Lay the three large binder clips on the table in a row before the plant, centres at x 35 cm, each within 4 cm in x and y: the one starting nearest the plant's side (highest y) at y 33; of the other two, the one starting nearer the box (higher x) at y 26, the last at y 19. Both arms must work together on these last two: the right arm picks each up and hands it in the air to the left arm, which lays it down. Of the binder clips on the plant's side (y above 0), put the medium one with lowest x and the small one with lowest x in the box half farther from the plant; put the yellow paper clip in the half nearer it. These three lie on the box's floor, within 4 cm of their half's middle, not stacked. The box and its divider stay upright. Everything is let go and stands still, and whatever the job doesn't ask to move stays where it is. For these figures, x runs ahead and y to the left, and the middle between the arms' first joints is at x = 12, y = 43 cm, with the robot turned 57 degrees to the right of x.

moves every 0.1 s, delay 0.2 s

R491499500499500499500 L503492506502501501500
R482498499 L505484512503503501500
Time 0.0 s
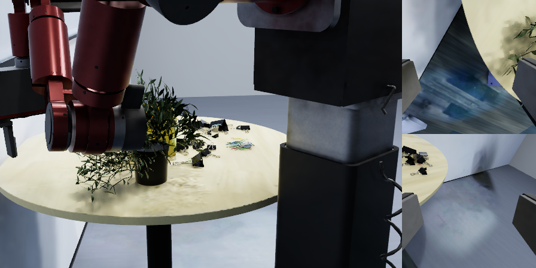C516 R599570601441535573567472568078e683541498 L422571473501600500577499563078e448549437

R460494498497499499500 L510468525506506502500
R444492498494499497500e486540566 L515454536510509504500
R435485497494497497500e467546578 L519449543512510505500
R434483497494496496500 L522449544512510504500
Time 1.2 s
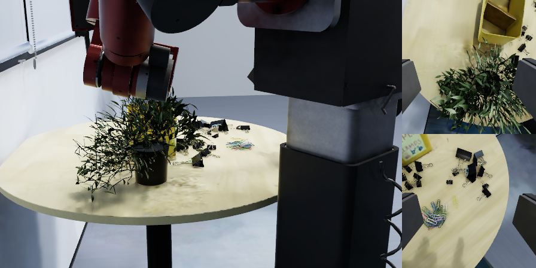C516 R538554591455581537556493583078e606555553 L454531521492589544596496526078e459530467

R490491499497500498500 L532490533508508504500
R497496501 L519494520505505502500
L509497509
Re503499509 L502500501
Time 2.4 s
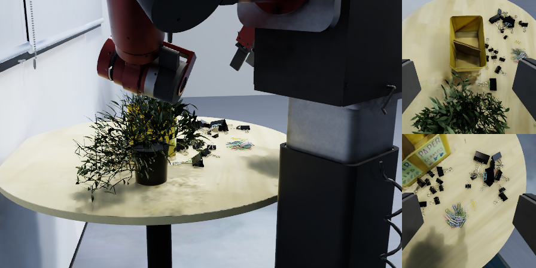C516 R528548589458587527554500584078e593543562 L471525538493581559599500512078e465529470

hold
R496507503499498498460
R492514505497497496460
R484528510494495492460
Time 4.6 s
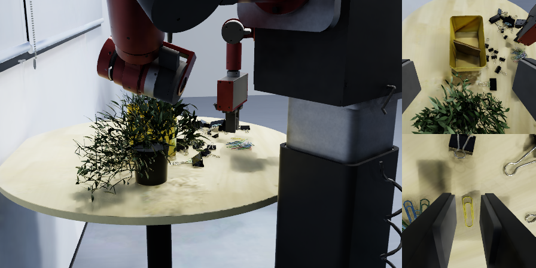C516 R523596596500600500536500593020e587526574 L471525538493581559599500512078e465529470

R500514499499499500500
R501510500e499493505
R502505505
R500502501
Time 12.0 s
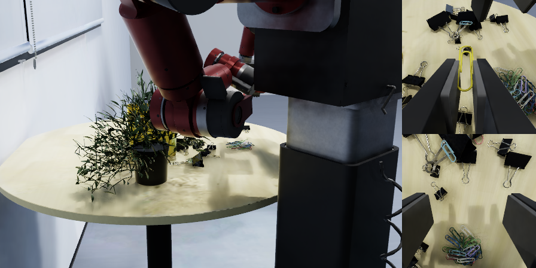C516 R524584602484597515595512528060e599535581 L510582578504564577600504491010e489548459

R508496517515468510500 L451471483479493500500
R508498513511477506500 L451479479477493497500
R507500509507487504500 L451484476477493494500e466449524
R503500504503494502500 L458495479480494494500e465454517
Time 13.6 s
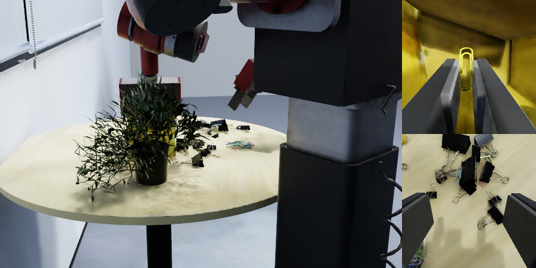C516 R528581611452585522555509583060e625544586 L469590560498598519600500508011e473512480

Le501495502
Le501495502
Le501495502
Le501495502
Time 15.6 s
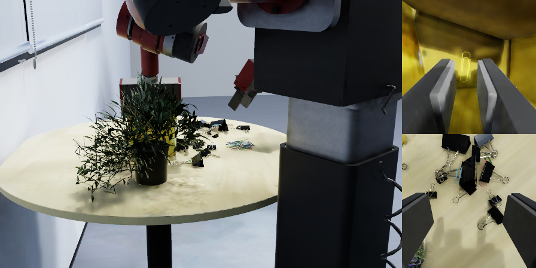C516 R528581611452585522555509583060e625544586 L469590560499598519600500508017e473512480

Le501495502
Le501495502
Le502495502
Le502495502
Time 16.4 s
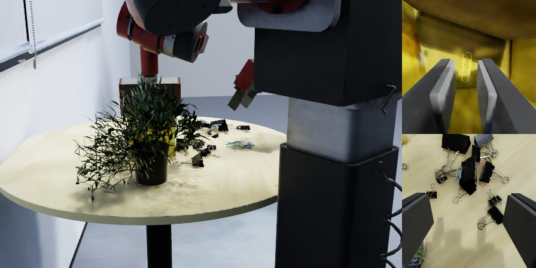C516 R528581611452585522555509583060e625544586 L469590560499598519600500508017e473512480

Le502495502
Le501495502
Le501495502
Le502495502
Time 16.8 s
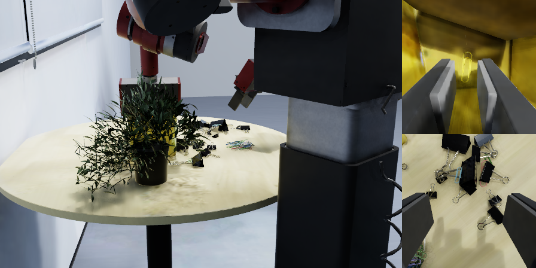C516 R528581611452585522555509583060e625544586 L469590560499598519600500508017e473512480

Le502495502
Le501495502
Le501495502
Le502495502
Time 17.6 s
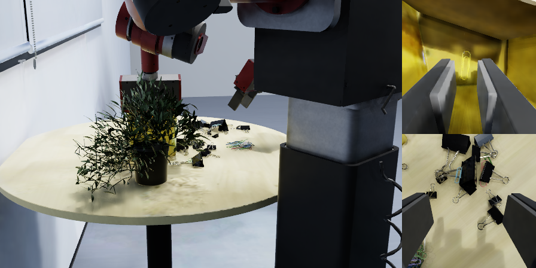C516 R528581611452585522555509583060e625544586 L469587560499598519600500508017e472512479

L519458499501514502540
L533471499501524504540
L547486498502533505533
L556496498502540505512e511505501
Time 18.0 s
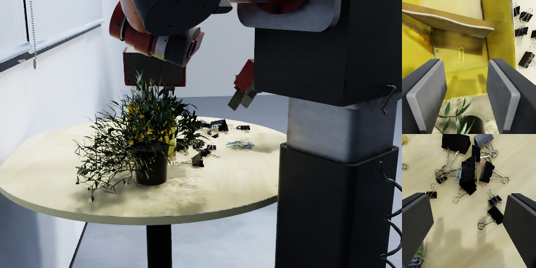C516 R528581611452585522555509583060e625544586 L474570559498598519600503493043e470513479

L551506493499541505500e511504502
L541510489498540506500
L527521482495540505500
L514530476493540505500
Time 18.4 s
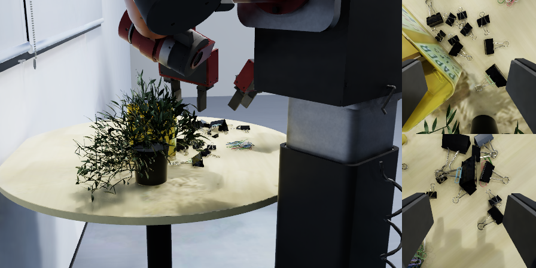C516 R528581611452585522555509583060e625544586 L495569556502598520578511438066e475515479

L501536471491537506500
L494540468490536506500e505521492
L494531476492525504500e509520493
L500521484495514501500
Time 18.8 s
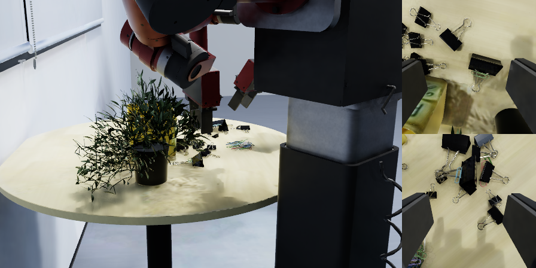C516 R528581611452585522555509583060e625544586 L499582546502600507527506404066e476519478

L500509493498507500500
L499503498
hold
hold
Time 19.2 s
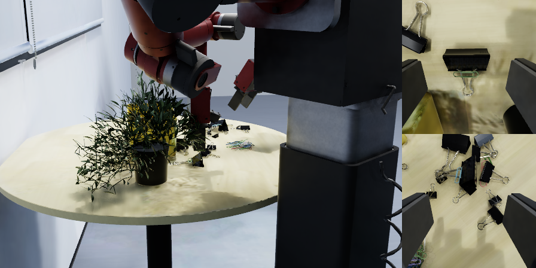C516 R528581611452585522555509583060e625544586 L498589540500600501508501400066e477524476

hold
L500504500
L500508500
L501516500
L501523500500499500500e515509497
L501521499e516509497
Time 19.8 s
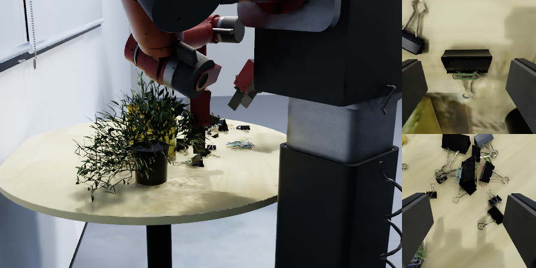C516 R528581611452585522555509583060e625544586 L498592540500600501508501400066e478525476

L505517498
L502509500
L501504500
L500502500500500500472
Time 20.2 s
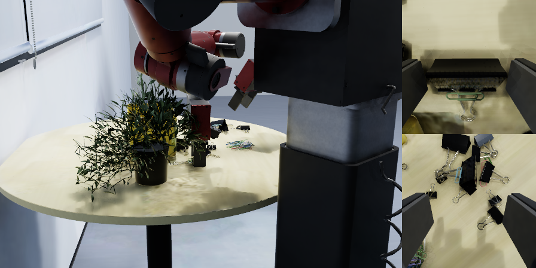C516 R528581611452585522555509583060e625544586 L498600540500600501509501400066e481528475

L500501500500500500472
L500500500500500500487e505501500
L500500500500500500488
L502501499499500500488
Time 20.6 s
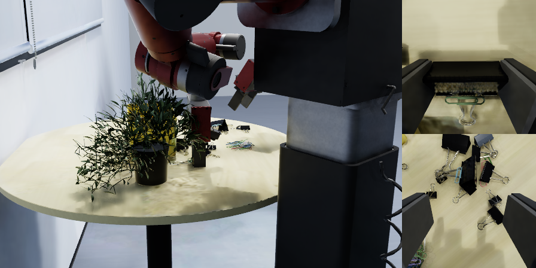C516 R528581611452585522555509583060e625544586 L498601541500600501509501400050e482527475

L501500499499500500488
L501498502502500500490
L501498504504500500490
L501497506508500501490
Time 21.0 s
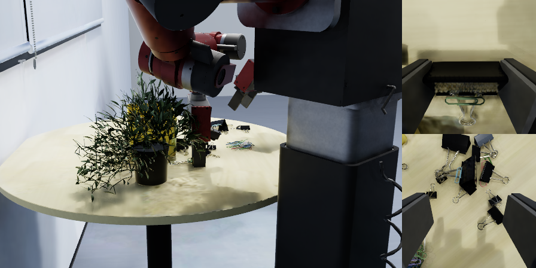C516 R528581611452585522555509583060e625544586 L499600541500600501509501400050e483528474

L502494509512500501490
L502496507515500501490
L501498506518500502490e503539469
L501500504518500502490e509539465
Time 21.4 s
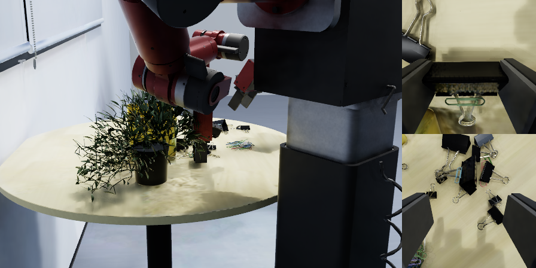C516 R528581611452585522555509583060e625544586 L499598544499599516509516402050e481536469

L504501502517500501490
L502498501512500501490
L500497500507500501490e512515483
L500497501505500500490e518511488
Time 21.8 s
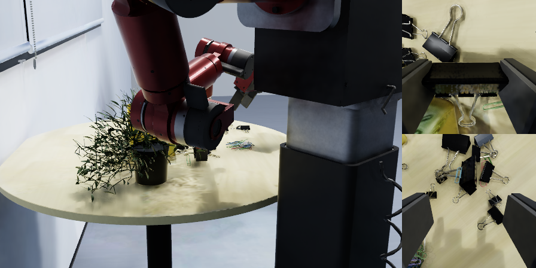C516 R528581611452585522555509583060e625544586 L500596547496592540508540409050e481549458

L503499500
hold
Le505501498
Le505502498
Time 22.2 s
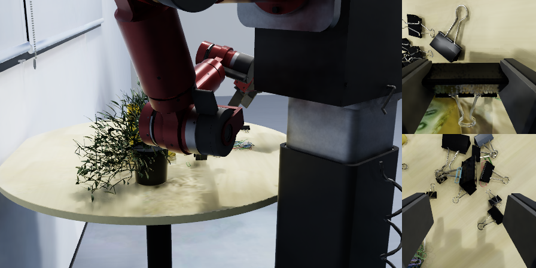C516 R528581611452585522555509583060e625544586 L500595548496588546508547412050e485553453

hold
hold
hold
L503494494498499500490
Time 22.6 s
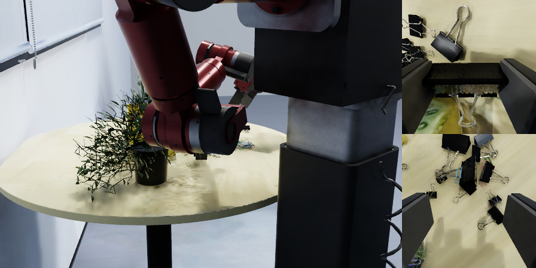C516 R528581611452585522555509583060e625544586 L500595548496588547508547412050e486553453

L506488487495499499490
L512479475490499496490
L515473464486499495490e520492509
L515485456486499496490e520500499
L514501449487498496490
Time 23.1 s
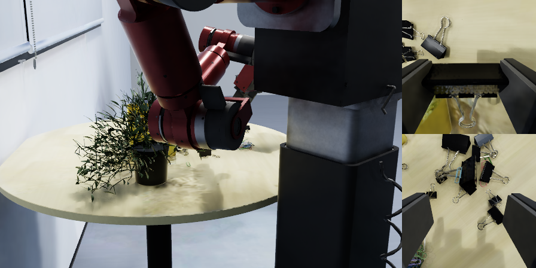C516 R528581611452585522555509583060e625544586 L502590540497593537510537408050e489552454

L512511443487499496490
L511515441487499496490
L509513440485498495490
L507509439484498495490
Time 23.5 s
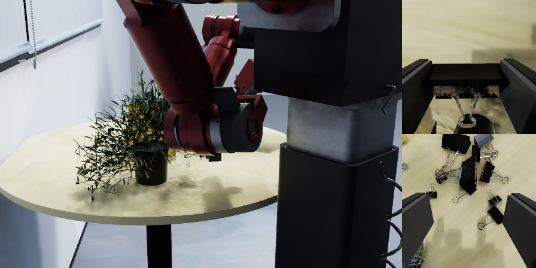C516 R528581611452585522555509583060e625544586 L507589516502599515514515402050e496555450

L505511452487499496490
L505515464489499497490
L502517481494499498490
L501518495
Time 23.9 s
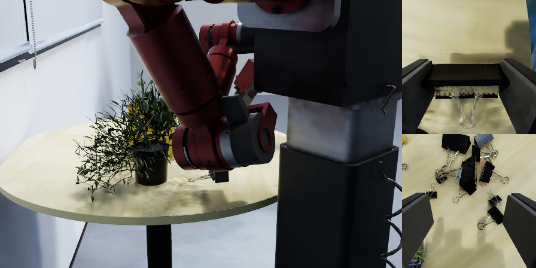C516 R528581611452585522555509583060e625544586 L509594493508600494516493402050e500559442

L499512498
L499506499
L500502500500500500514
L500500499500500500510
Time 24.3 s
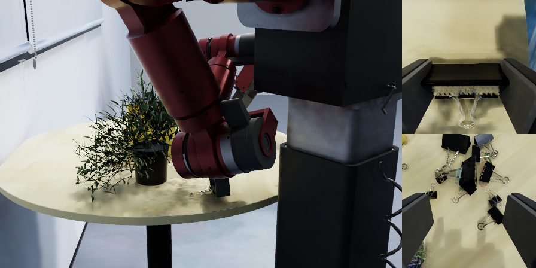C516 R528581611452585522555509583060e625544586 L510599490509599491517490402050e499561438

L500500500
hold
hold
hold
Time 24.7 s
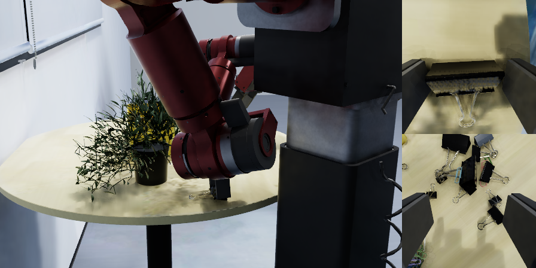C516 R528581611452585522555509583060e625544586 L510600490509599491517490402060e500561438

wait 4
L500494500
L500487500
L503477508501498499460
L505469516502495499460
L510475538505489497475
Re500500500 L508489531504492498494e500489518
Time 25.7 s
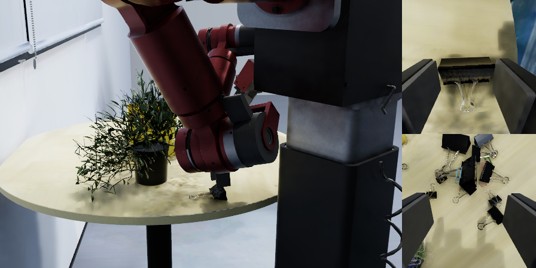C516 R528581611452585522555509583060e625544586 L510594491509599491518489402044e501559441

Re500500500 L502496509e490498507
L505495526504492498500
Re500500500 L505495526504492498500e496492512
Re500500500 L502497508e491497507
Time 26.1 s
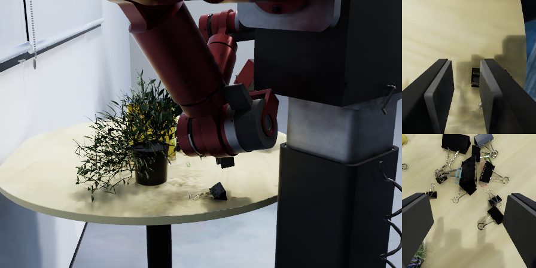C516 R528581611452585522555509583060e625544586 L513588500512599496527493404021e501555448

Re500500500 Le488500503
L506495527503492498500
Re500500500 L506495527503492498500e496490514
Re500500500 L502496508e490496507
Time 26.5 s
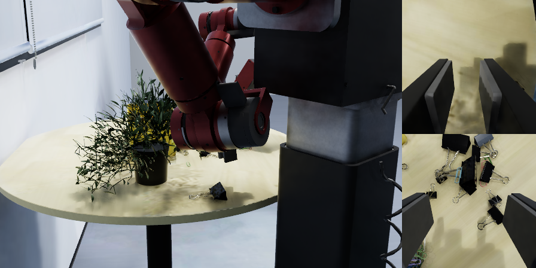C516 R528581611452585522555509583060e625544586 L515587509515599502536496407021e498553452

Re500500500 Le487500502
Re500500500 Le487500502
L505496527503492499500
Re500500500 L505496527503492499500e497490512
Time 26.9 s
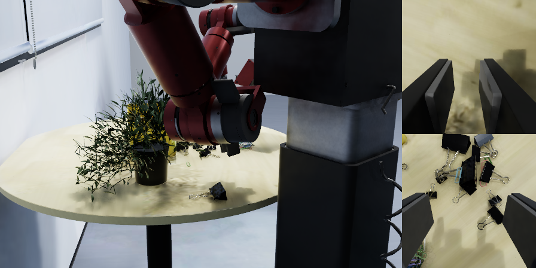C516 R528581611452585522555509583060e625544586 L516586514517599504540497408020e495551455

Re500500500 L503496508e489496506
Re500500500 Le485499502
L503497527504490498500
Re500500500 L503497527504490498500e494492509
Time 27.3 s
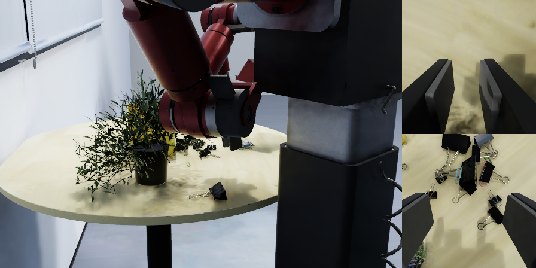C516 R528581611452585522555509583060e625544586 L518584520517598508546499411020e493548458

Re500500500 L502497507e488496505
Re500500500 Le485498502
L503497527504491498500
Re500500500 L503498527504491498500e496491509
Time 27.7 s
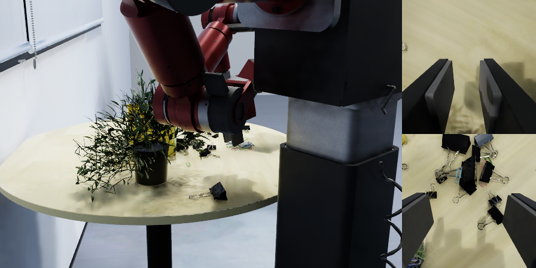C516 R528581611452585522555509583060e625544586 L519584527518597513553501415020e490546461

L500498533507486496500
Re500500500 L497501525506488497500e493498502
L498501531507485496500
L489505551514474493500
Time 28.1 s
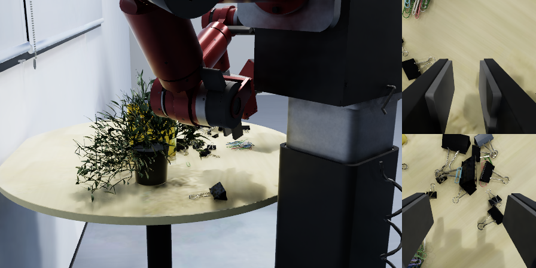C516 R528581611452585522555509583060e625544586 L520583540519595524567506426020e489543464

Re500500500 L492505531509483495500e495503498
L489508529509482495500
L480510548516472493500
Re500500500 L488509526509483495500e500503497
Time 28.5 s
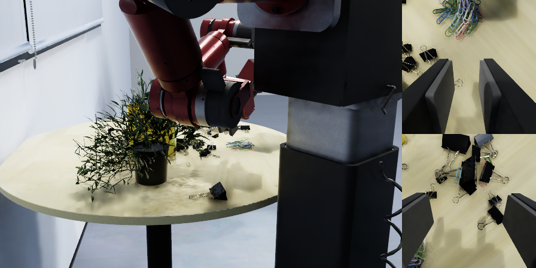C516 R528581611452585522555509583060e625544586 L518584553517590541583509445020e489544463

Re500500500 L499504503501496498500e491499501
L490506523508485496500
Re500500500 L489506523508486496500e499498502
L495506512503492497500
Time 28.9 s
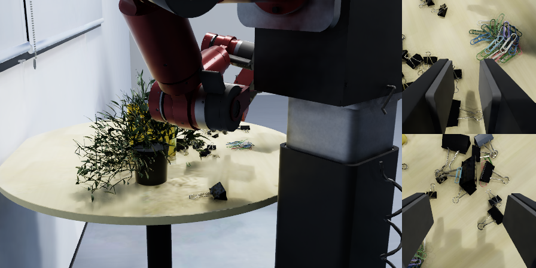C516 R528581611452585522555509583060e625544586 L512587568508580560596510473020e489545462

Re500500500 L495502508502495498500e497497503
L495502510504494498500
L495502509503494498500
L500502501
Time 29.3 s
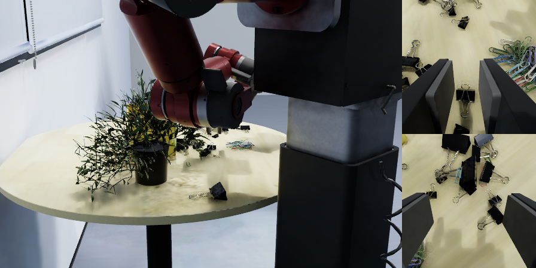C516 R528581611452585522555509583060e625544586 L509588574503575566599509486020e489544463

hold
hold
hold
hold
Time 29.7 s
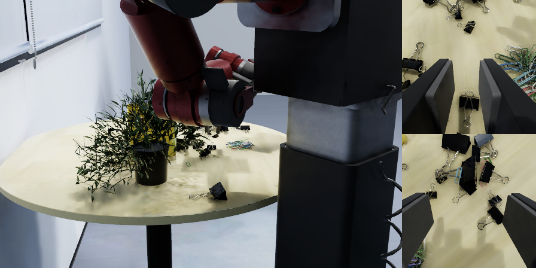C516 R528581611452585522555509583060e625544586 L508589575501574567599508489020e490544463

hold
hold
hold
hold
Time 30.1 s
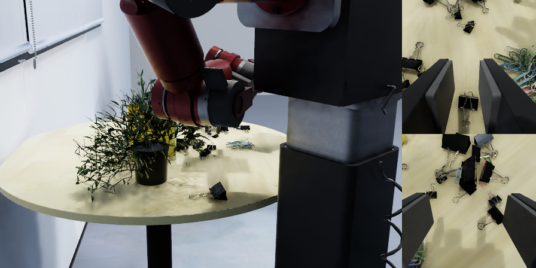C516 R528581611452585522555509583060e625544586 L509589575502574567599507490020e490544463

L500504500
L500507500
L499513500
Re500500500 L499510500e496500500
L500513500
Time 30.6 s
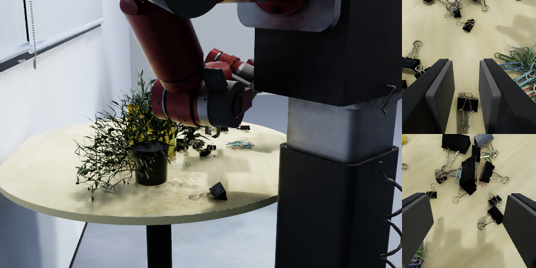C516 R528581611452585522555509583060e625544586 L509591575502574567599507490020e489544463

L499513500
L499512497
L499508497
L500505498
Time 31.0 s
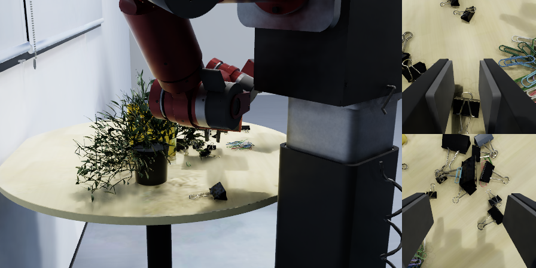C516 R528581611452585522555509583060e625544586 L508596575502574567599507490020e489544463

L500502499500500500480
L500501500500500500480
L500501500500500500491
L500500500500500500491
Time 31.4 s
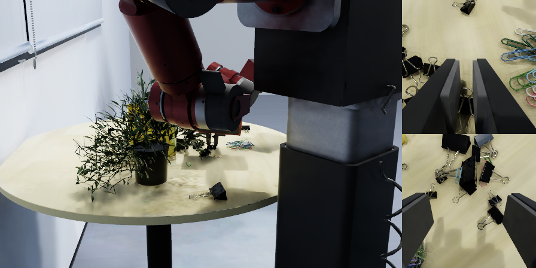C516 R528581611452585522555509583060e625544586 L508598575502574567599507490010e489545462

L500500500500500500491
L500497500
L500493500
L500487500e504501499
L500482500e506500499
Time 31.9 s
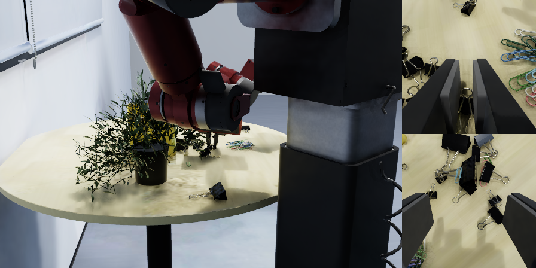C516 R528581611452585522555509583060e625544586 L508597575502574567599507490010e489545462

L501485501
L501490501
L500495500
hold
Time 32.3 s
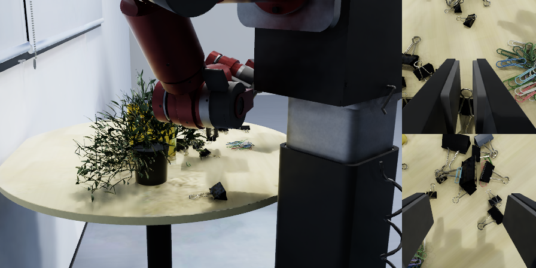C516 R528581611452585522555509583060e625544586 L508591575502574567599507490010e490545462

hold
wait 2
L496492502501501503491
L492483503502501507491
L482465505505501513491
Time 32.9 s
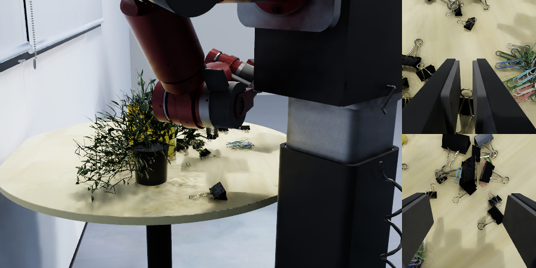C516 R528581611452585522555509583060e625544586 L508590575501574567599508489010e490545462

L475450508507501518491
L467451510507500516492e495494506
L463456512506499512492e493493506
R496500492500499499484 L455471513503496502492
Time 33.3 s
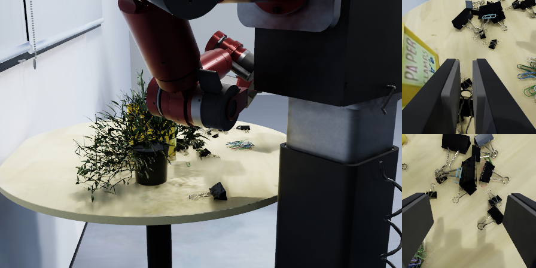C516 R528581611452585522555509583060e624544586 L499574577487568572595529490009e487543464

R491500483500499498484 L448482516501494495492
R481500465499498496494 L441493517500493488492
R474501450499497495500 L439500518499492483492
R469500442499496495500 L449511516498492487492e469473512
